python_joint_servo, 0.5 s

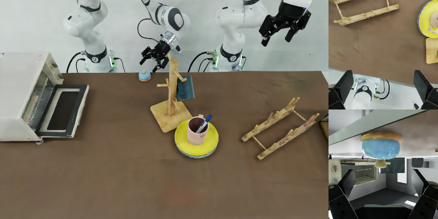R joints 57 16 34 -135 -48 85 -17, 186 -98 57, 69 -63 -37, 67 74 1, 86. L joints -3 -18 -2 -104 -1 85 -17, 437 361 403, 0 0 -100, 25 -97 0, 87. Camera 1066 -35 892, -59 2 -81, 3 100 1
right.servo_j([0.992, 0.283, 0.590, -2.363, -0.837, 1.475, -0.291])
right.gripper.move(0.086)
left.servo_j([-0.056, -0.320, -0.039, -1.822, -0.016, 1.487, -0.302])
left.gripper.move(0.087)

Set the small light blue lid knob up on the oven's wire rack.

right.servo_j([0.980, 0.351, 0.556, -2.391, -0.883, 1.537, -0.236])
